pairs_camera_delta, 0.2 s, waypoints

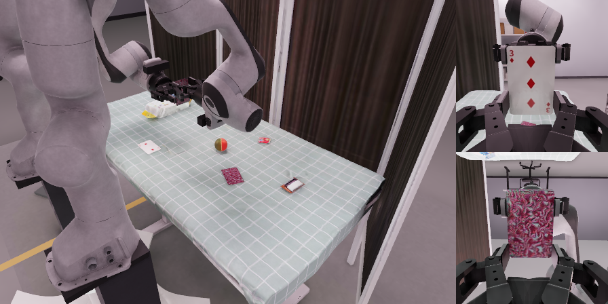R -144 -222 1044, -65 -43 62, -76 37 -54, 52. L -160 -187 1091, 65 43 -63, -76 38 -53, 52. Camera 679, 0 -83 -56

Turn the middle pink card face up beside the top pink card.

R: position x=-1 y=+0 z=+0 rotation rx=+0.0 ry=-0.1 rz=+0.0 grip=+16 | L: rotation rx=+0.1 ry=-0.1 rz=+0.0 grip=-5
